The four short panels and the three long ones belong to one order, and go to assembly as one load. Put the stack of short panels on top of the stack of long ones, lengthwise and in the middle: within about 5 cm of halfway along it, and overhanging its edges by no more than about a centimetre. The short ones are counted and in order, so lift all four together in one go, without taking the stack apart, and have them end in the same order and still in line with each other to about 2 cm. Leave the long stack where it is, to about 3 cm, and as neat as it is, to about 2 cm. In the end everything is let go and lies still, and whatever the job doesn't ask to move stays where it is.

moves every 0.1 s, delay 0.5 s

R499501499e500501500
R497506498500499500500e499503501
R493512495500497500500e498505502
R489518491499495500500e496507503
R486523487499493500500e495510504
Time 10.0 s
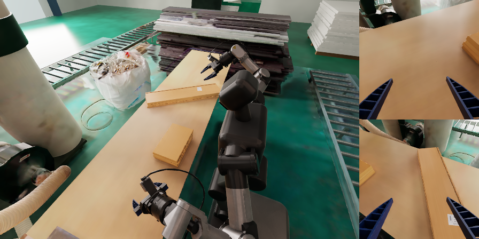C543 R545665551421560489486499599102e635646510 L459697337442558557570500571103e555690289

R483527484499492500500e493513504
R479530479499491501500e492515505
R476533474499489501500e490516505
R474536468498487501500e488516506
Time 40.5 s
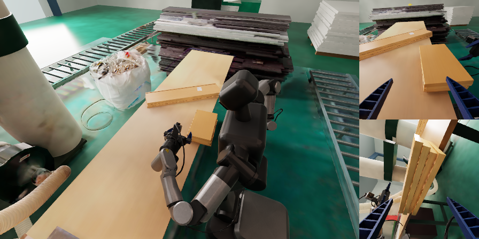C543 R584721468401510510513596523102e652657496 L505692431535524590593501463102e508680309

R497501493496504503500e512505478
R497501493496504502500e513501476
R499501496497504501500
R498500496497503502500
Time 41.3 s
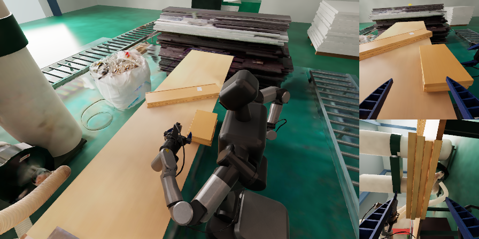C543 R581721462402504522506599509098e661663481 L505692431535524590593501463102e508680309

R498501496498502502500
R498501495498502501500
R498500495498502501500e505500483
R498500495497502502500e506500480
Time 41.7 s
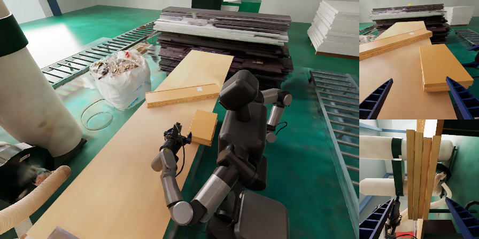C543 R580721460403502525504600505098e663664476 L505692431535524590593501463102e508680309

R498501497498503501500
R499501496498502501500
R499500497
hold
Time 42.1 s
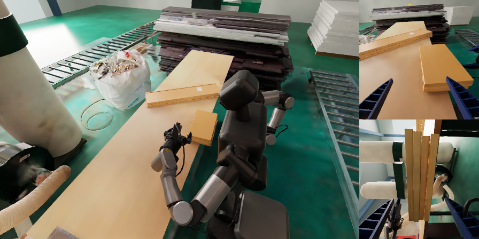C543 R579721459404501527502600502098e664665471 L505692431535524590593501463102e508680309

hold
hold
R490501502
R479501505
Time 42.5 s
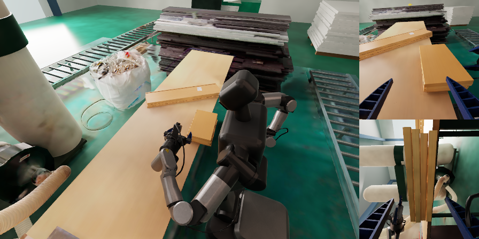C543 R579721458405500531500600500098e665666466 L505692431535524590593501463102e508680309

R469499509501501500494
R466499510501501501494e499510496
R475498508
R476498509
R473499509
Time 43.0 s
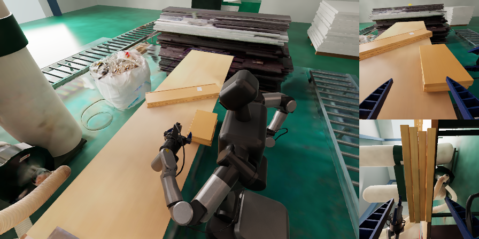C543 R575722458405501530501600499098e665667466 L505692431535524590593501463102e508680309

R476497508
R480497507
R483498506
R485498506
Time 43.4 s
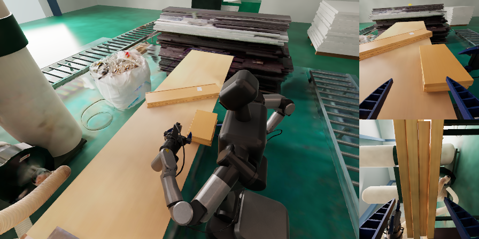C543 R564723462405501531501600500092e664670465 L505692431535524590593501463102e508680309

R490499504
R491498503
R492499503
R492498503
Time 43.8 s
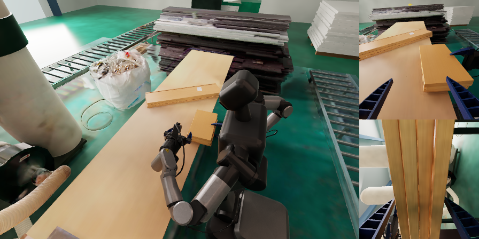C543 R555722464405500531500600500092e663674466 L505692431535524590593501463102e508680309

R494499502
R495499502
R495499502
R495499502
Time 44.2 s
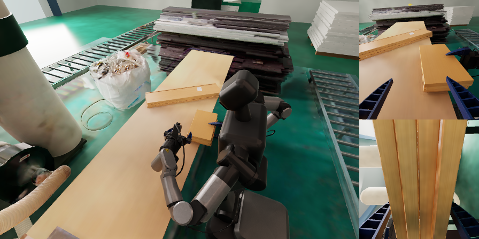C543 R551722466405500531500600500092e662676466 L505692431535524590593501463102e508680309

R495499502
R496499502
R498499501500500500460
R500499500500500500460
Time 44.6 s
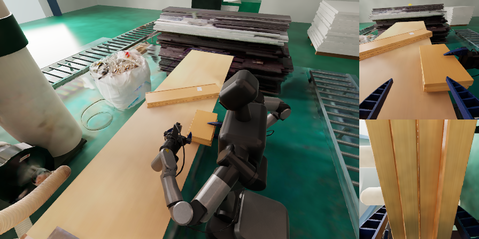C543 R549722466405500531500600500092e662677466 L505692431535524590593501463102e508680309

R500499500500500500460
R500500500500500500460
R500500500500500500460
R500500500500500500460
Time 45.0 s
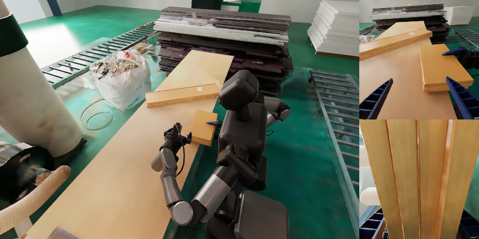C543 R548722467405500531500600500079e662678466 L505692431535524590593501463102e508680309

hold
hold
hold
hold
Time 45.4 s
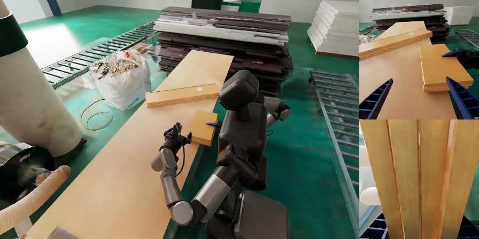C543 R548722467405500531500600500073e662678466 L505692431535524590593501463102e508680309

R500498500
R500496500500500501490
R500493500501500502490
R500490500501500503490
R500487501501500504490
R500484501501500504490
R499480501501500504490
R498477502502501505490
R496474503502501506490
R496473503502501506490
R496476503502501505490
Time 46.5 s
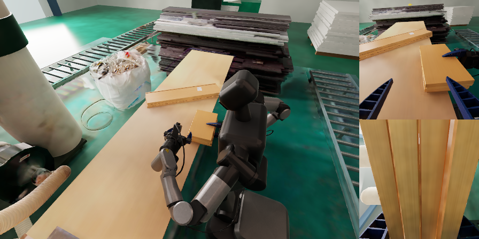C543 R549722466405500530500600500073e662677466 L505692431535524590593501463102e508680309

R496480503502501505490
R496483503502501505490
R497483503502501505490
R497483503502501505490
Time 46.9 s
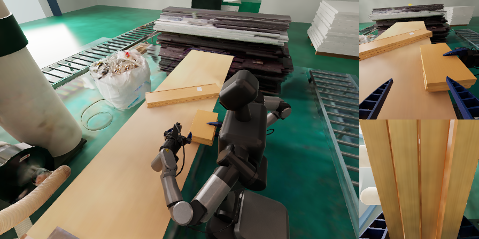C543 R549719466405500530500600499073e663675466 L505692431535524590593501463102e508680309

R496483503502501505490
R496483503502501505490
R496483503502501505490
R496479503502501505490
R496475503502501505490
R497474505502501505490
R498475506502501504490
R497474515502503503490
R496475522501505503490
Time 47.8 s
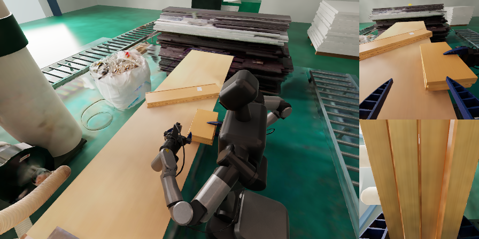C543 R549717466405499531499600500073e663674466 L505692431535524590593501463102e508680309

R495476529501507504490
R494476531502507504490
R493478535502508504490
R493479536503509504490
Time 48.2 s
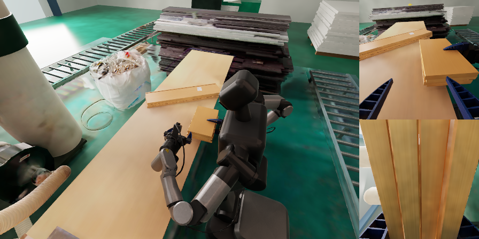C543 R548711469405498532498600500073e664671467 L505692431535524590593501463102e508680309

R495482525503506504490
R493481525502506504490
R491482531502508503490
R494481525503506504490
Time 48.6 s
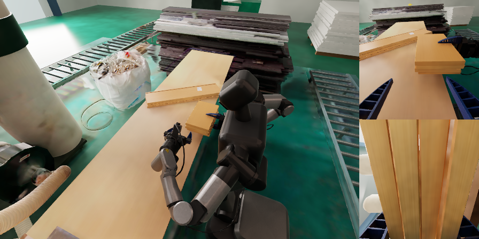C543 R547707481409498541497600500073e664670466 L505692431535524590593501463102e508680309

R492481525503506504490
R490484532502508503490
R493483525502507504490
R491480524503506504490
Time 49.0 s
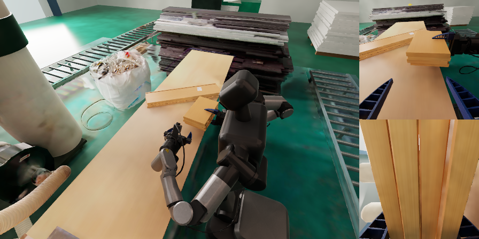C543 R545706492414498551498600501073e664673464 L505692431535524590593501463102e508680309

R488483530503508503490
R492482525503507504490e489524487
R489482524503507503490e485528487
R486486530502509502490
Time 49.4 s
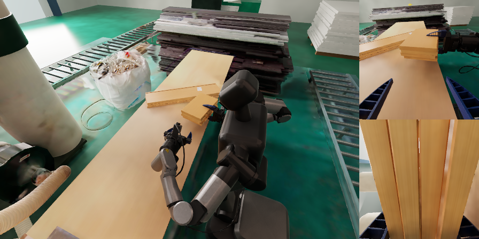C543 R543704502419497559497600501073e662679459 L505692431535524590593501463102e508680309

R490481524503507504490
R488481522504507503490
R484487527502509502490
R487484521503506503490
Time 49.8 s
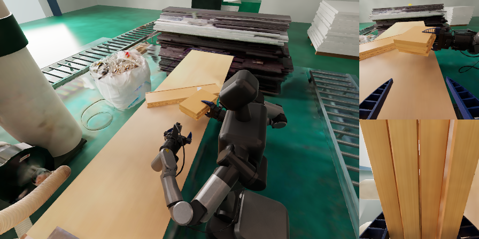C543 R540704512425498566499600501073e658688456 L505692431535524590593501463102e508680309

R485482520504506503490
R481484526503509502490
R485484521503507503490
R482481518504506503490e468517520
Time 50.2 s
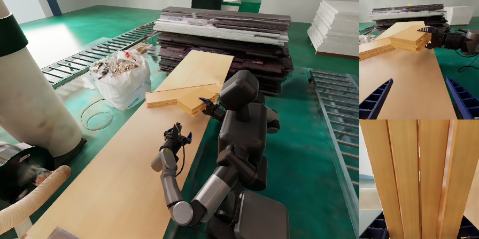C543 R536703523435498576499600501073e649699456 L505692431535524590593501463102e508680309

R478484524504509501490e457519523
R482486518503506502490
R479482516504505503490
R480483522504509502490
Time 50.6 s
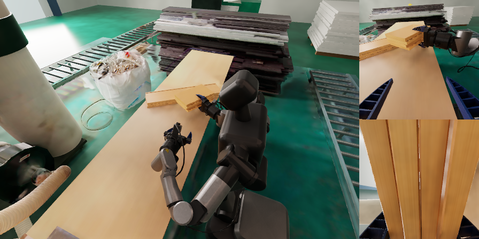C543 R532702532444498583498600502073e637708461 L505692431535524590593501463102e508680309

R485484517504506502490
R484483513504504503490e475502518
R485485515505505502490e473500520
R485484513505504501490
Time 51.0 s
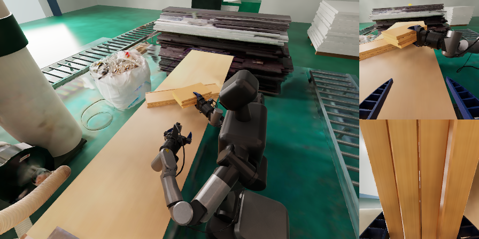C543 R526702540454498589499600502073e624714466 L505692431535524590593501463102e508680309

R486482509505503501490
R489484509505503502490
R491484509505503502490e483498512
R492484507504502501490e488497513
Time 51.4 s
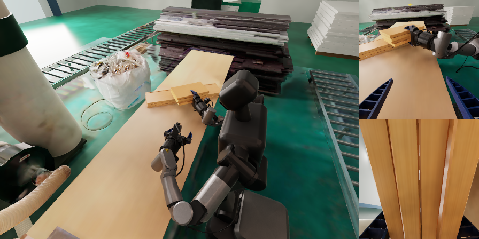C543 R521703548465499594499600501073e613717469 L505692431535524590593501463102e508680309

R491483505505501501490
R491483504505500501490
R493483504505501501490
R494483505505501502490
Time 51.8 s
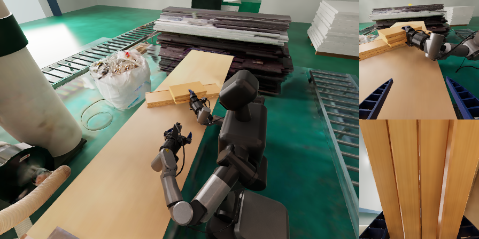C543 R518703551470498595499600501073e605717472 L505692431535524590593501463102e508680309

R494483505504501502490
R494483505504501501490
R495483503505500501490
R496484502505499502490
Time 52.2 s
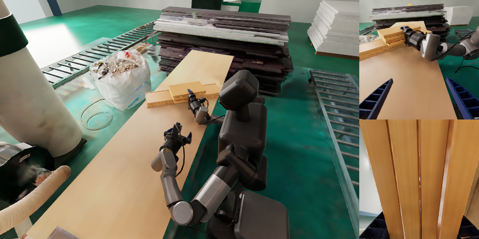C543 R516704553473498596500600502073e602717474 L505692431535524590593501463102e508680309

R496484501505499502490
R496483500505499501490
R496483500504499501490
R496483500504499501490
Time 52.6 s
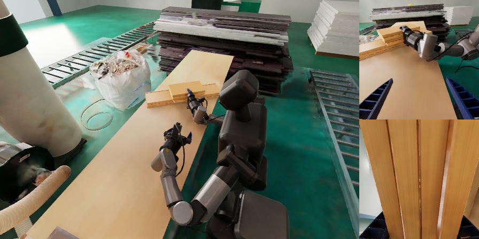C543 R515704554475498597500600502073e599717475 L505692431535524590593501463102e508680309

R496482500504499502490
R496482500505499502490
R496482500505499502490
R496484501504499501490
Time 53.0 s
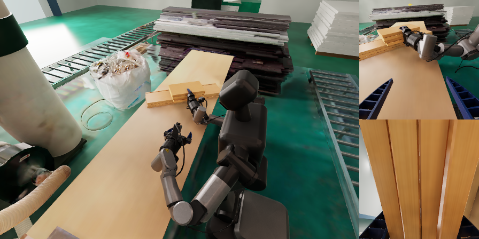C543 R515704554475498597500600502073e599717475 L505692431535524590593501463102e508680309

R496487502503498501490
R496490503502498502490
R496489503502498501490
R497489502502499500490
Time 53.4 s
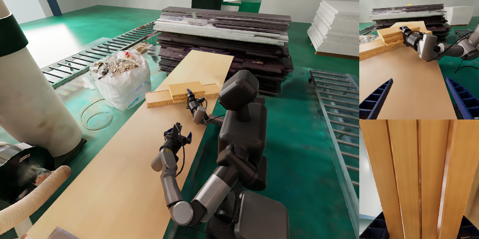C543 R515704554475498597500600502073e599717474 L505692431535524590593501463102e508680309

R497490502502499501490
R498489502502499502490
R497491501502499501490
R498492501502499501514
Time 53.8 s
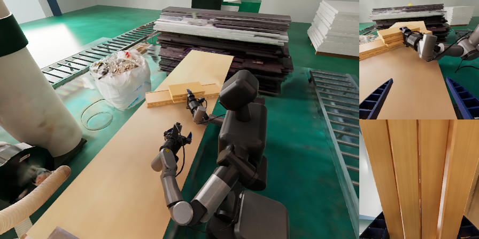C543 R515706555474501597500600499073e599717474 L505692431535524590593501463102e508680309

R498494501501499500500
R498494501501499500496
R499499501500499500492
R499500501
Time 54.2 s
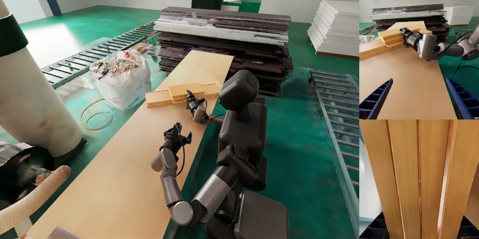C543 R515707555474503597500600497073e599717474 L505692431535524590593501463102e508680309

R499500501500500500500
R499501501499500500506
R499502501499500500506e501498505
R499500500500499500506e502498505
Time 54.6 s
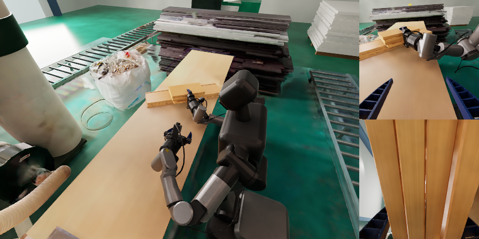C543 R515707555474504597500600496077e599717474 L505692431535524590593501463102e508680309

R498501500
R498501500500499499505
R498502501
R498503501
